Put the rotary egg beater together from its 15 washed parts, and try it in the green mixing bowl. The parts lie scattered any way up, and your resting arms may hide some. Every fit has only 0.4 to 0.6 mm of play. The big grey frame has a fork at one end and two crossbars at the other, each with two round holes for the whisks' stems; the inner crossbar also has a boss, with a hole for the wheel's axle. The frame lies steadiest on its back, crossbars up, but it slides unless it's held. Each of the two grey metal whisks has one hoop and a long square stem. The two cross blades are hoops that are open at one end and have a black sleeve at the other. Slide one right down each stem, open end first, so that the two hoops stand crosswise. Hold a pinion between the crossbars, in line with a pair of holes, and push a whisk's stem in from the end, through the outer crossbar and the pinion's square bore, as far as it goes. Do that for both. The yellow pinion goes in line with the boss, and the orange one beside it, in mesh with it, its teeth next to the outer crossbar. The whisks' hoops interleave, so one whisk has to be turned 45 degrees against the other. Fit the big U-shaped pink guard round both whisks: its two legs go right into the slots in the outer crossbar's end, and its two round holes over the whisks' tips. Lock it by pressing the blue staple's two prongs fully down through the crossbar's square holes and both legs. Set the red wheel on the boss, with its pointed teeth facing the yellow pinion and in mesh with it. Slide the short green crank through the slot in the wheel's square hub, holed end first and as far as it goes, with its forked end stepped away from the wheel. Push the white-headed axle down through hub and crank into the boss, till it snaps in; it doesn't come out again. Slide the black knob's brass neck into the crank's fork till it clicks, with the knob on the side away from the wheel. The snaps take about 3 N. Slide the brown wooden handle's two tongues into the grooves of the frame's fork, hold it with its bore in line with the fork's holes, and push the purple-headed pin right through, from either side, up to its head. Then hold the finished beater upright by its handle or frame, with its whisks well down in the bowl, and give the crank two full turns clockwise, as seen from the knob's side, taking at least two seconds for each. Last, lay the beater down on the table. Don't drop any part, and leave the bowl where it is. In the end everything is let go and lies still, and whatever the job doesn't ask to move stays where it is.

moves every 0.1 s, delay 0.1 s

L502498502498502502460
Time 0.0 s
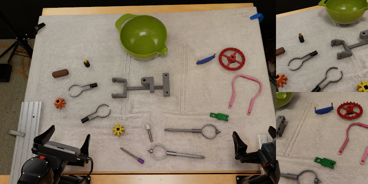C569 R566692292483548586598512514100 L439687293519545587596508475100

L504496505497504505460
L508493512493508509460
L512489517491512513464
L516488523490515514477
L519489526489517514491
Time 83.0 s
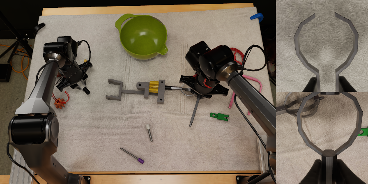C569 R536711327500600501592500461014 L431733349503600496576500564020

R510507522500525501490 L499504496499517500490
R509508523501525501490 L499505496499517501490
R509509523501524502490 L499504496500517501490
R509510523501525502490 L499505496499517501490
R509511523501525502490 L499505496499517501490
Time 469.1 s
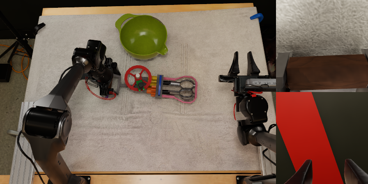C569 R567686352504473596600501496033 L464739352537593498514496599074

L506502491496502496490
L504501494498501498490
L503500497
L502500498
hold
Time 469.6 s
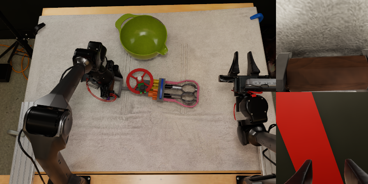C569 R567686352504473596600501496033 L465740350541591494516500599074

hold
hold
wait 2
L499501500500500500516
L499501500500500500516
L499501500500500500514
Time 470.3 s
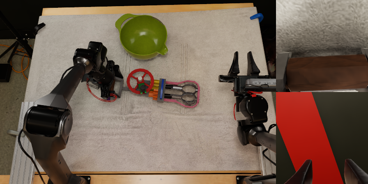C569 R567686352504473596600501496033 L466740350542591494516500599081

L496502500
L493497501
L491491501
L487478501
L483466503
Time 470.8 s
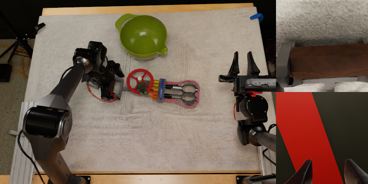C569 R567686352504473596600501496033 L467738349543590493517500599089

L481464503504502503500
L482467501506505503500
L484477497510509504500
L486484495513513505500
L487489493515515505500
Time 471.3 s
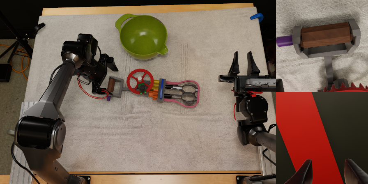C569 R567686352504473596600501496033 L462724348542591497524493597089

L487493493516516506500
L487494494517517506500
L487493494517517506500
L487493495517517507500
L487493495517516507500
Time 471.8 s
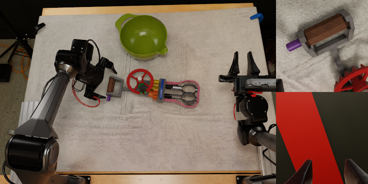C569 R567686352504473596600501496033 L459720344539592506547474585089

L487493495517516508500
L488493495516515508500
L489494497513512507500
L490496499510509506500
L492499501506505504500
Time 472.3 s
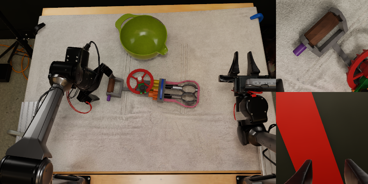C569 R567686352504473596600501496033 L457716340536592517565463566089

L493501502504502503500
L494502503502500503500
L494502504502499502500
L494502504
L494502504
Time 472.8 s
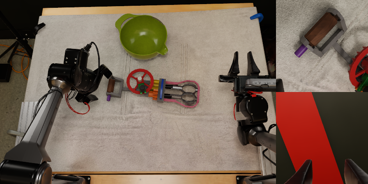C569 R567686352504473596600501496033 L456715339535592519568461562089

L495501503
L497501502
hold
hold
hold
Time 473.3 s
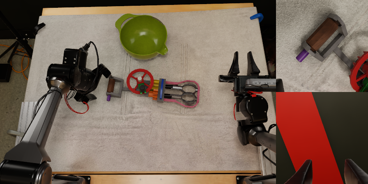C569 R567686352504473596600501496033 L455716340534592520568461562089

hold
hold
hold
hold
hold
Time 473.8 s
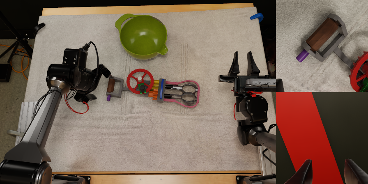C569 R567686352504473596600501496033 L455716340533592520568461562089

hold
hold
hold
hold
hold
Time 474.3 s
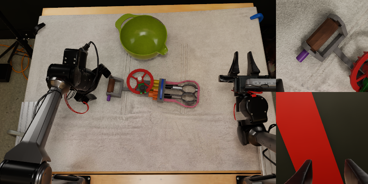C569 R567686352504473596600501496033 L455716340533592520568461562089

hold
hold
hold
hold
hold
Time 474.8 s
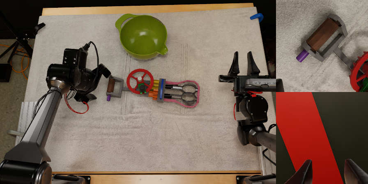C569 R567686352504473596600501496033 L455716340533592520568461562089

done
